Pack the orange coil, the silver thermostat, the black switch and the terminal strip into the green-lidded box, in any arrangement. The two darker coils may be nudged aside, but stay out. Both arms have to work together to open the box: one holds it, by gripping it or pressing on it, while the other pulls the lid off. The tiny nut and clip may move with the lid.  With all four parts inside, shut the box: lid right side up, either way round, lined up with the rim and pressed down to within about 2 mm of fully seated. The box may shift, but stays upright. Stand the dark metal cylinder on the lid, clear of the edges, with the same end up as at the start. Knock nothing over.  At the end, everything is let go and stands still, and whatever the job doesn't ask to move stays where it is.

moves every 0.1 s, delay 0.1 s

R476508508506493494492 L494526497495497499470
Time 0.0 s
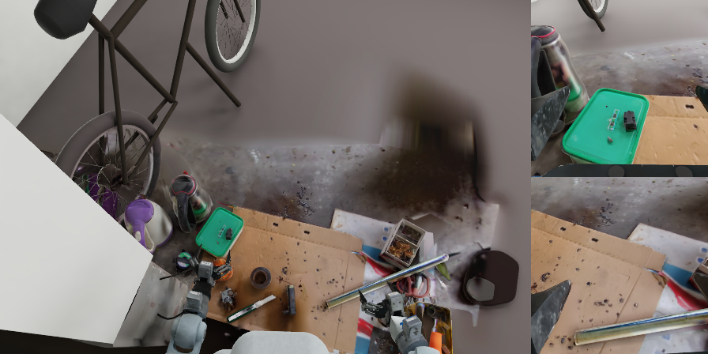C561 R583793313479556580597501525102e582747164 L450792348517526595598503482102e421771186

R453516516512485488492 L488551494491494497470
R436522517513482488487 L485567492488492497460
R437522517513482488491 L485567493488492497465e496503506
R437521517513482488487 L486565493488492497460e491504510
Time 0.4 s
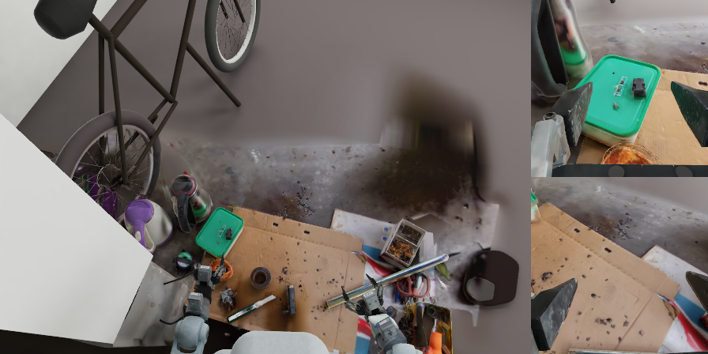C561 R566798319472546584588478541091e584750166 L445811345510537593600498490060e424772186

R439522517513482487491 L487566492488493497460
R438522517513482488487 L491550494491495497460
R439522518513482488491 L493535496494496499474e495504508
R439522518514482487487 L496516499497498500491e487500507
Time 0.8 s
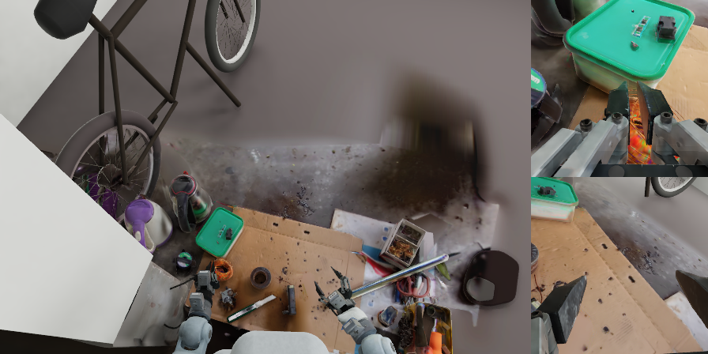C561 R541806326458535584569452555077e589759176 L440833343503549587600493500005e423774189

R440521519514482487491 L501506499
R440522519513482487487
R441521519513483486491
R440521519514483486487 Le489498504
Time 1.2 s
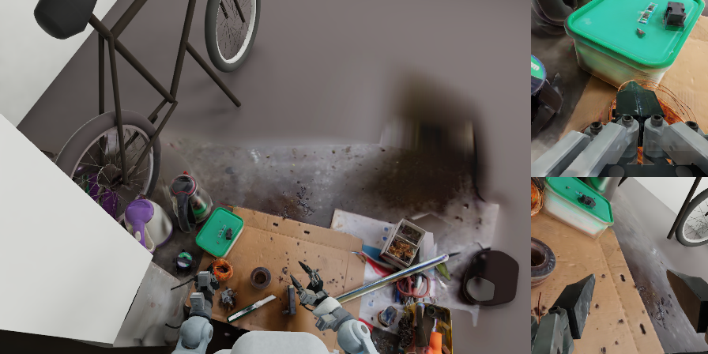C561 R517814333443529577541429557063e589772191 L440836342502551586600493501000e420774191

R440520519514482487491 Le487497504
R441521519514482487486
R441521520514482486490
R440521519513482486487
